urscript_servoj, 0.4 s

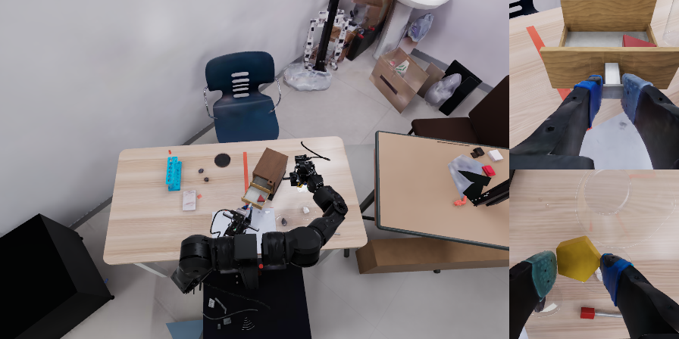R joints 55 41 -63 64 65 -18 -72, 358 -244 128, 13 -4 -99, -1 -100 4, 31. L joints 11 -22 46 90 -13 16 -12, 259 -7 137, 84 -50 -21, -51 -86 0, 12. Camera -188 -4 1346, 46 -3 -89, -7 -100 -1
servoj([0.9545, 0.7239, -1.1022, 1.1209, 1.1361, -0.3188, -1.2589]) # right
rq_move(171) # right
servoj([0.1896, -0.3813, 0.7977, 1.5747, -0.2354, 0.2737, -0.2129]) # left
rq_move(221) # left

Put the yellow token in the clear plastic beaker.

servoj([0.9899, 0.6822, -1.0717, 0.9200, 1.1533, -0.2291, -1.2020]) # right
rq_move(255) # right
rq_move(255) # left
